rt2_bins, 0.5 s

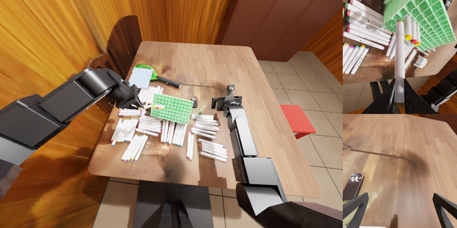R 612 -277 144, 85 -11 -51, -4 -99 15, 99. L 490 160 234, -6 -50 -86, 34 -83 45, 13. Base. Camera 220 23 646, 50 0 -87, 0 -100 0

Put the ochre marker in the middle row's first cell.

0 128 128 128 128 128 128 2 133 127 121 128 129 128 255 128 128 128
